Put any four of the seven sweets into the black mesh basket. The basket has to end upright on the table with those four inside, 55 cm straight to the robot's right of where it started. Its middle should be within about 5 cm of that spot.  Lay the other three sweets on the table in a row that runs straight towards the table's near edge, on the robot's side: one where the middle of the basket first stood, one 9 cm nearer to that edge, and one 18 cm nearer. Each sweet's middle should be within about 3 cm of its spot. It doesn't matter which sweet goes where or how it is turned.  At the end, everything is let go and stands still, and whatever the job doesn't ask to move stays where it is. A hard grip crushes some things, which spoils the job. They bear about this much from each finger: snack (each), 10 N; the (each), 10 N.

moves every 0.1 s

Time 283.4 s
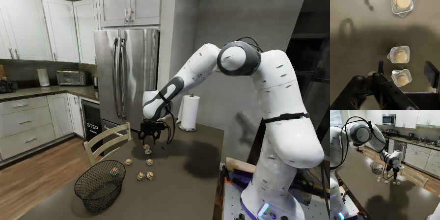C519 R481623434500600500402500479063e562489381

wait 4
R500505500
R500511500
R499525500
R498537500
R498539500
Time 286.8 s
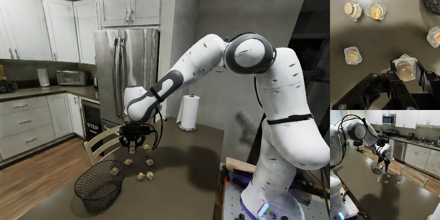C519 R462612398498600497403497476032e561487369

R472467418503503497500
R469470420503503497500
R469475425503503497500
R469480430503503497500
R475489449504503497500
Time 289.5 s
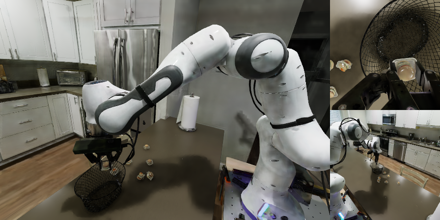C519 R446604360501600503402501479032e555489356

R485574509518500504500
R485586510518500505500
R487577510512500504500
R489563511506500503500
R489540510502500503500
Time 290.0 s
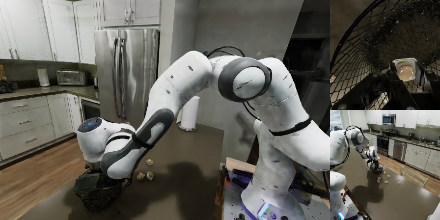C519 R444633364499597523402504479032e544503349

R488524510500500503500
R490510506500500503500
R492504502
R494501500
R495501500
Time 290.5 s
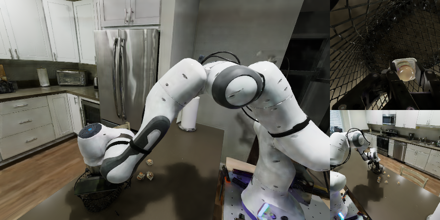C519 R442637366498597524402503480032e542506349

R496502500499499502513
R497503500499499502513
R499503500499500501511
R500502501
R501494500
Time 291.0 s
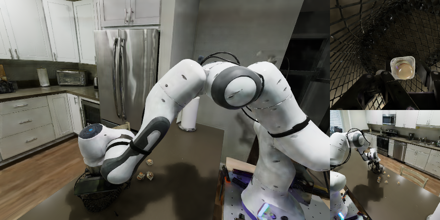C519 R441637366496597524402501479045e542506350

R501485499
R502463498
R505442497
R511422506499499499500
R519409514499498498500
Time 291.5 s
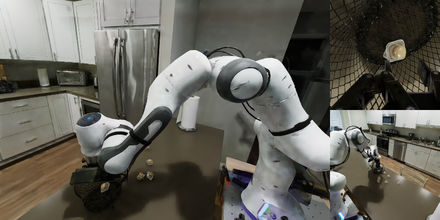C519 R438624367493597524402498480045e545501351

R528418529496486496500
R535433540494474494500
R540463549491462492518
R537484536491468492518
R534499536490464492516
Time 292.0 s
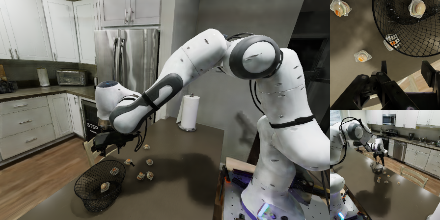C519 R444605385492598517412501452059e556489360

R525504518492471495507
R522515522491464494500
R518514514492470495500
R519523524491462494500
R514520518492469495500
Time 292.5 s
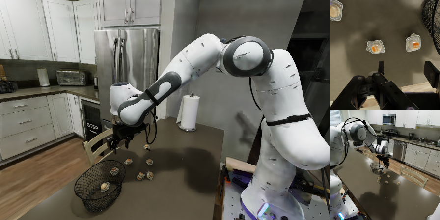C519 R450610397495600508437503422063e557490369

R514531523493468494500
R513540526493466493500
R508537520494474495500
R504533515495483497500
R499519505496491499500
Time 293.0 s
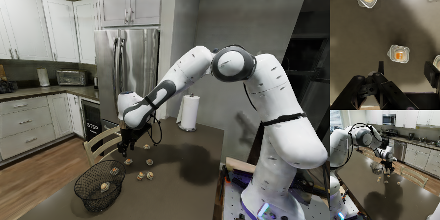C519 R456623408500600503463503407063e554495377

R495507498497494500500
R494499494497496500500
R495496493497496501500
R497496494497497500500
R498498494497497500500
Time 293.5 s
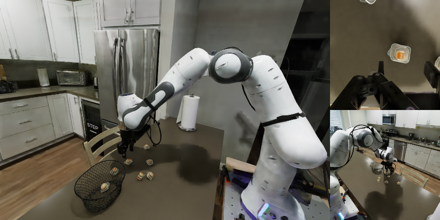C519 R455624408500600502465502406063e553497378

R499498495498498500500
R501499496
R502499498
R502499499
R502499499
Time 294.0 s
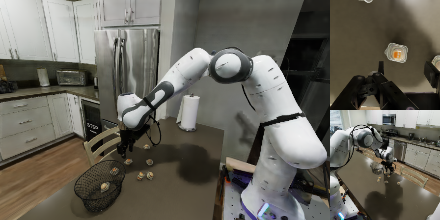C519 R454624407500600500467500406063e553497378

R502499499
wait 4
R501504501
R502510501500502500500
R503524502500504500500
R503537502500506500500
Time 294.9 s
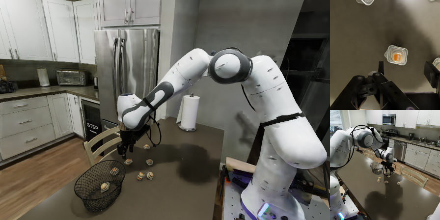C519 R456626407501600499466500406063e552498378

R502541503500506500500
R499539503501505501500
R496531504502504502500
R493523504502503503500
R492514505502503503500
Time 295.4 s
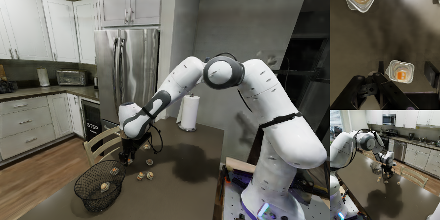C519 R458637406503600498464499407063e549502380

R492508505502503503500
R493505505503503502500
R493505505503503502500
R494505505502503502500
R495506504502503502500
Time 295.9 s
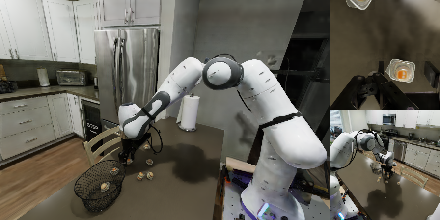C519 R457637407502600498463499407063e549503380

R495506504502502502468
R496505502502501501468
R498503501502500500470
R498500500501500500480
R499499500501500500489
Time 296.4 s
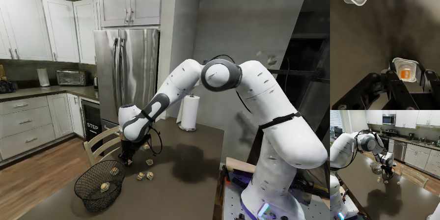C519 R456639407500600499462499408033e548504380

hold
R501491501
R501483500
R500460493
R499439485
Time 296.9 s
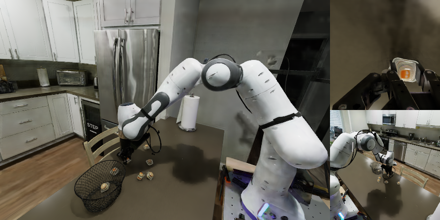C519 R453635408499600500461500408031e549503378

R497420468
R496410452
R493414435
R492423424499499497500
R489443415498499497500
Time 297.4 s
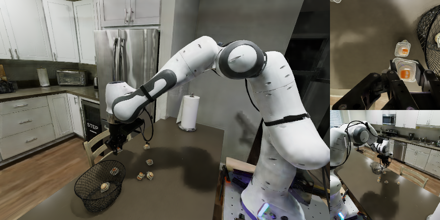C519 R446606389498600501462500408031e555492369

R487459411498500497500
R486481415499500497500
R485497421499500497500
R490507442499500496500
R492512461499500496500
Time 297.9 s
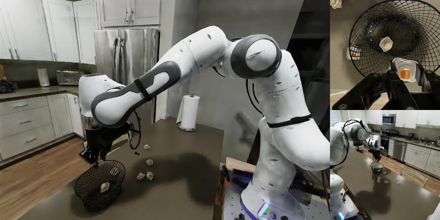C519 R440600358497600500462499407031e554491360

R496510483500500496500
R499506496500500497500
R502501501500500497500
R504498501
R505497501
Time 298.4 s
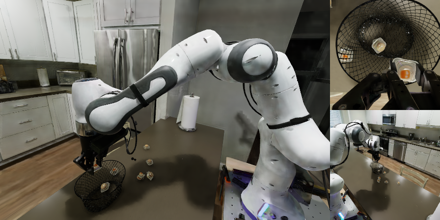C519 R438602355498600501462500408031e552493358

R505497501499500497500
R504498501
R503499500
R502500500
hold
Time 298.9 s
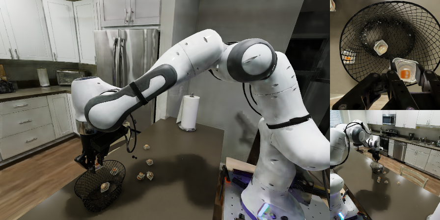C519 R439601355500600500461500408031e552493359

hold
hold
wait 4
R501507499499499500500
R503514498497499500500
R507535495491499498500
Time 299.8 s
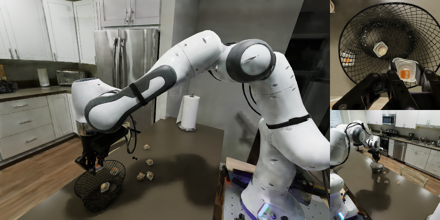C519 R440603355502600499461500408031e551495360

R511554493485499497500
R512572489481499498500
R511583488480500498500
R508574487486500500500
R504561486491500501500
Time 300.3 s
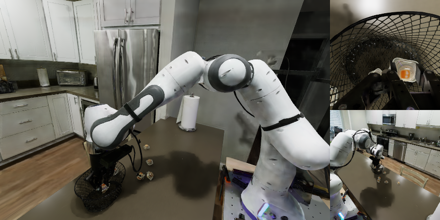C519 R445626353508598481461486409031e545503366

R500540487496500503500
R498524487497500503500
R496510492498500503500
R496502496499500503500
R496499498499500503500
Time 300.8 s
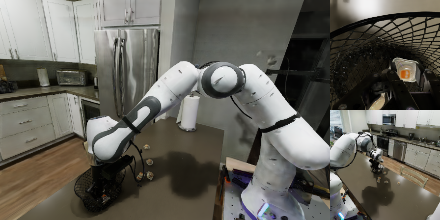C519 R446637349508597478461483410031e541509367

R496499498499500503500
R496500498499500503513
R497500498499500503513
R498500498500500503511
hold
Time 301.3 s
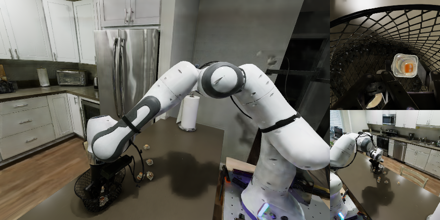C519 R444637349506597477461481410044e541509367

R503495500
R504487502
R506465508
R508445514
R518427526
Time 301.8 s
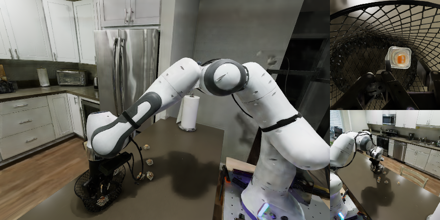C519 R442630350503597477462480410044e544505367

R529416536
R543422551503507497500
R554433561505514497500
R566457568507522497516
R574476571509528496516
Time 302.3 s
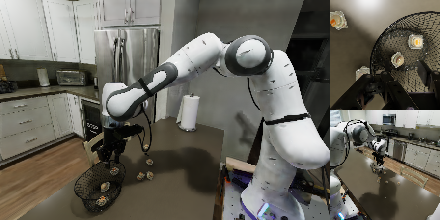C519 R452606371500598481451483415050e558489369

R576496571511532496515
R574510569512535497506
R571524566512534497500
R568532565512533496500
R560537558510527496500
